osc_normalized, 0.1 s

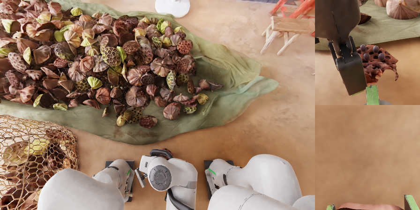R 67 65 40, 0 0 -100, 83 56 -1, 79. L -8 2 103, 87 28 -40, 31 -95 0, 0. Camera 172 76 779, 32 0 -95, 0 -100 0

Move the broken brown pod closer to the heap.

[-0.003, 0.003, -0.019, 0.000, 0.000, 0.000, 0.10, 0.000, 0.000, 0.000, 0.000, 0.000, 0.000, 0.99]
